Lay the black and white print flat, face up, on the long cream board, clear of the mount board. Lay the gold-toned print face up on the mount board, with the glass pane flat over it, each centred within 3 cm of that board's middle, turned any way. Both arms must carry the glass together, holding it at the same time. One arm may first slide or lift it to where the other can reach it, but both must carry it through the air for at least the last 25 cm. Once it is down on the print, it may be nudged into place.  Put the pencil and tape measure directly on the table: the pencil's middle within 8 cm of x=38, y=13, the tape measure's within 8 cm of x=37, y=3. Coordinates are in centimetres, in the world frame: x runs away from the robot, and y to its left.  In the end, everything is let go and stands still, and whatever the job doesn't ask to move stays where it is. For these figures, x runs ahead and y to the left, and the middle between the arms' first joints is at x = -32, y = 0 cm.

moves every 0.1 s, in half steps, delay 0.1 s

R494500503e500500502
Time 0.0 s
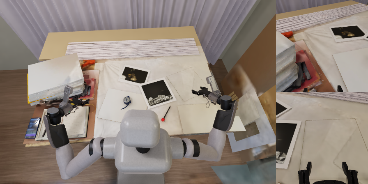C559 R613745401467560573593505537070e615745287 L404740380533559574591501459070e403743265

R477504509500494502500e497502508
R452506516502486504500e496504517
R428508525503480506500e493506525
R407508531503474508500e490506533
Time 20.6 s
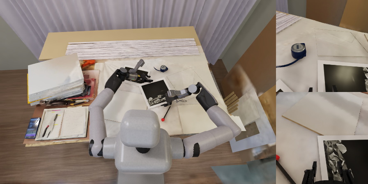C559 R545760381423563496481483597047e628708311 L530760437585549519531482407047e437721351

R500522502e499492508 L500524500
R500520502500498500500e499490508 L498522498
R502512504 L498518500
R500510504 L498518500
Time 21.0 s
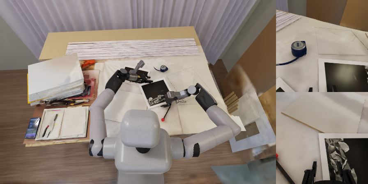C559 R545764381423563495480483596047e628708312 L530763437585549519531482407047e438722351

R500512502 L500516498
R500514502 L500516498
R502512502 L500514498
R500510502 L500512496
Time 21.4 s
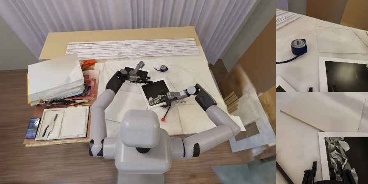C559 R545766381423563495480482596047e628708313 L530765437585549519531482407047e438723351

R498510504 L499512494
R499510506 L499512494
R500508504 L498510496
R500508504e499490508 L498510496
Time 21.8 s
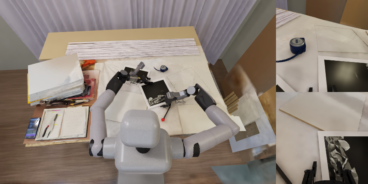C559 R545767382423563495480482596047e627708313 L530767436585549519531482407047e438724351

R498508504e497488508 L500510496
R499506508 L499512494
R499506508 L497510494
R501508506 L497510494
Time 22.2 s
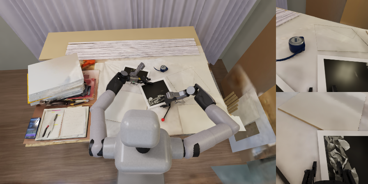C559 R544768383422563495480482596047e627707315 L531768436585549519531482406047e438724351

R501510506 L497512494
R501514506 L499514494
R502514504 L497514494
R504514502 L497514494
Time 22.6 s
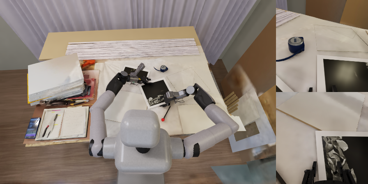C559 R544768384422562496480481596047e626707315 L531768435585548519531483406047e438725350

R504514500 L497514494
R504514500 L495514495
R506514499 L495514495
R506514499 L496514496
R506514499 L496514496
R504514500 L496514496
R504514500 L496514496
R506514499 L496514496
R506514499 L496514496
R506514499 L496514496
R506514499 L496514496
R506514499 L496512496
R504514502 L497512492
R502512504 L497512490
R503512506 L499510488
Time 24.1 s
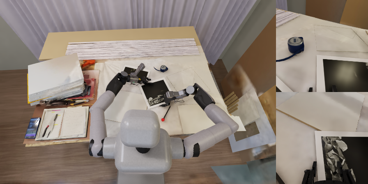C559 R543768384422562496480481596047e626708316 L531768435585548519531483406047e437725350

R503510508 L499510488
R503510508 L499508488
R503508508 L499508488
R503508510 L501508488
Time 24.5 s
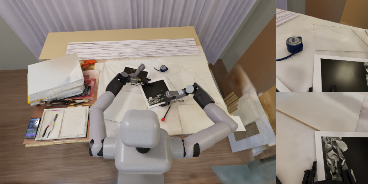C559 R543768385422562495479482596047e626708317 L531768434585549520531483406047e436726349

R503506512 L502506486
R503506512 L502506486
R503504510e499486506 L503504488
R505500509e500484504 L505500487
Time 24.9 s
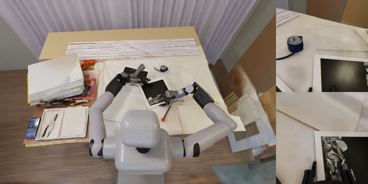C559 R543768385422562494479483596047e625708318 L531768434585549521532484407047e435726349

R505494509 L507496487
R505484509 L507484487
R503474510 L507474489
R501464512 L509464491
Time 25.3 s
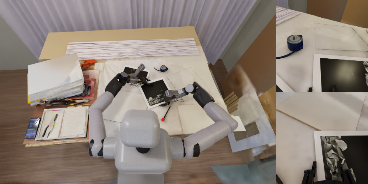C559 R543767385423563494479484596047e625706318 L530767433584550520533483407048e434726349

R499462512 L509460493
R499470512 L509470493
R501470510 L511470491
R501468510 L511468489
